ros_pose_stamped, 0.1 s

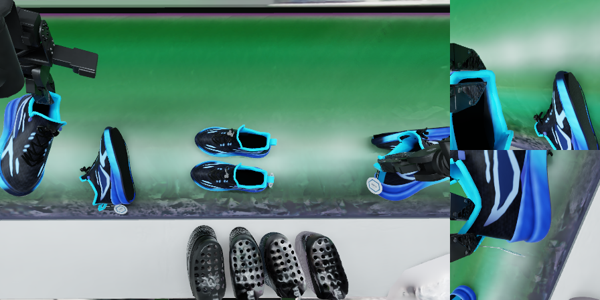R 350 -411 233, 8 6 -100, -38 93 3, 17. L 520 433 253, -19 37 -91, -98 -2 19, 16. Camera 306 -7 850, 13 0 -99, 0 -100 0
right_pose: {position: {x: 0.3505, y: -0.4113, z: 0.2332}, orientation: {x: -0.192, y: 0.980, z: 0.022, w: 0.045}}
right_gripper: {position: 0.0168}
left_pose: {position: {x: 0.5196, y: 0.4335, z: 0.2531}, orientation: {x: -0.685, y: 0.697, z: 0.202, w: 0.065}}
left_gripper: {position: 0.0165}

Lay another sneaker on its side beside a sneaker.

right_pose: {position: {x: 0.3509, y: -0.4251, z: 0.2191}, orientation: {x: -0.138, y: 0.990, z: -0.001, w: -0.001}}
right_gripper: {position: 0.0000}
left_pose: {position: {x: 0.5159, y: 0.4476, z: 0.2231}, orientation: {x: -0.676, y: 0.691, z: 0.233, w: 0.105}}
left_gripper: {position: 0.0000}
